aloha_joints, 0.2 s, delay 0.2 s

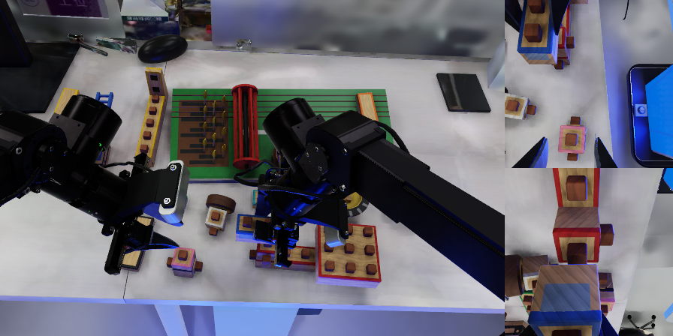R joints 36 108 92 -58 -16 128, 306 -14 114, 1 37 -93, -100 0 -1, 31. L joints -18 86 68 -54 39 66, 266 104 147, -1 -67 -74, -100 0 1, 30. Camera -1 -2 701, 57 1 -82, 8 -100 4
[-0.318, 1.495, 1.181, -0.944, 0.681, 1.151, 0.34, 0.627, 1.887, 1.602, -1.014, -0.282, 2.237, 0.35]

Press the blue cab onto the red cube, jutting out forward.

[-0.318, 1.497, 1.182, -0.944, 0.681, 1.151, 0.35, 0.624, 1.892, 1.593, -1.010, -0.285, 2.235, 0.00]
